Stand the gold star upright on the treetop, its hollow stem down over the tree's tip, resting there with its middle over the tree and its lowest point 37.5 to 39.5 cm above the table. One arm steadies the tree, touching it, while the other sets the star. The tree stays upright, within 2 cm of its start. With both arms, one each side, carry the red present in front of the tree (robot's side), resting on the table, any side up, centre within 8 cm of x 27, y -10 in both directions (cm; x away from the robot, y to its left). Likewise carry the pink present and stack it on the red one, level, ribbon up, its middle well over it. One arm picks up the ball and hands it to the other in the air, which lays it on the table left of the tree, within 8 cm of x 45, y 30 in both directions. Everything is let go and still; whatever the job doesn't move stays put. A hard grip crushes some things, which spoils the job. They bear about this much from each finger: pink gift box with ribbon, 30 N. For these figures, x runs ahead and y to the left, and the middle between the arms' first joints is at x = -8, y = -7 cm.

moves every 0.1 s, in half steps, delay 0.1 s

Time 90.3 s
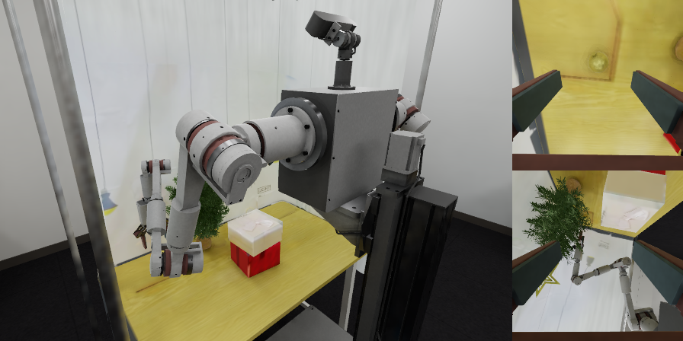C520 R521600538433556452568521430078e606622532 L405657480498600506574497567077e440617405

hold
hold
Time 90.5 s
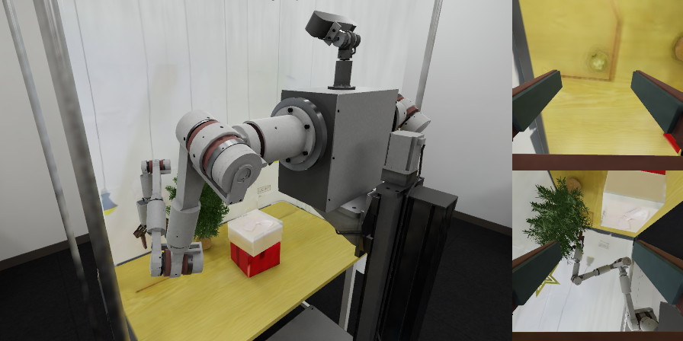C520 R521600538433556452568521430078e606622532 L405657480498600506574497567077e440617405

done
